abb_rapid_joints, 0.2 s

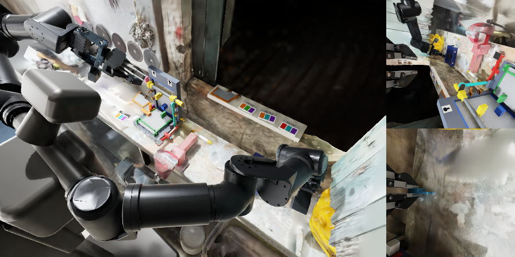R joints 94 -135 -66 -33 105 -44 -38, 568 -540 30, 33 8 -94, -22 98 1, 9. L joints 48 106 77 -137 -61 -43 -4, 351 77 369, 40 -74 -54, 88 47 0, 20. Camera 12 -461 824, 48 41 -77, 65 -76 0
T_ROB_R: MoveAbsJ [94.3,-135.0,-66.0,-33.4,104.8,-43.8,-38.0], vmax, fine, tool0;
T_ROB_R: g_MoveTo 9.5;
T_ROB_L: MoveAbsJ [47.8,106.0,77.2,-137.1,-61.1,-42.6,-3.5], vmax, fine, tool0;
T_ROB_L: g_MoveTo 20.2;

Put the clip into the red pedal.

T_ROB_R: MoveAbsJ [87.2,-130.4,-65.7,-42.3,105.3,-49.1,-35.5], vmax, fine, tool0;
T_ROB_R: g_MoveTo 0.0;
T_ROB_L: g_MoveTo 20.6;
